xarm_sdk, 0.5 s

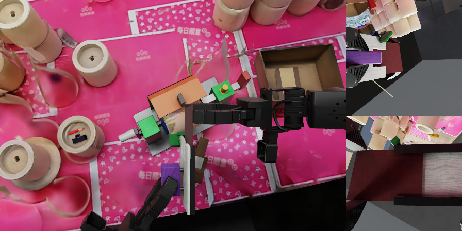R 358 -40 423, 19 98 11, -42 -2 91, 89. L 229 33 365, 62 -74 27, -42 -3 91, 24. Camera 213 28 1021, 24 -6 -97, -25 -97 0
right.set_servo_cartesian([357.8, -39.6, 423.3, 83.0, 23.9, 166.0])
right.set_gripper_position(700)
left.set_servo_cartesian([228.8, 32.8, 365.5, 73.6, -19.2, 45.4])
left.set_gripper_position(190)

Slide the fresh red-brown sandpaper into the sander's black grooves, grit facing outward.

right.set_servo_cartesian([341.6, -36.1, 416.0, 83.1, 23.9, 166.0])
right.set_gripper_position(611)
left.set_gripper_position(0)
